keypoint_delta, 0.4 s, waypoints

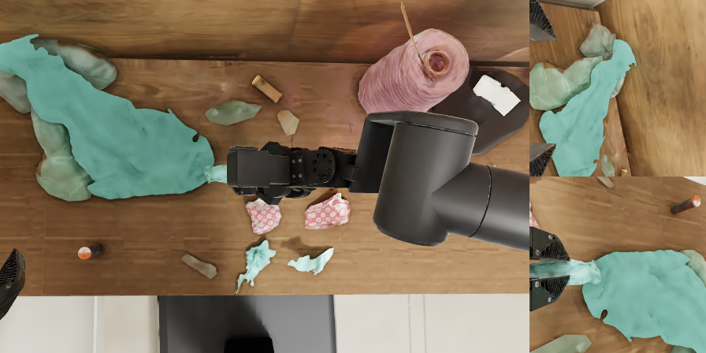R -20 642 48, -57 82 0, 1 0 100, 17. L -344 500 -38, 19 58 79, 97 4 -26, 108. Camera 708, 4 100 7, 100 -4 0

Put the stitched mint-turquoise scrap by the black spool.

R401504395488491515487491480
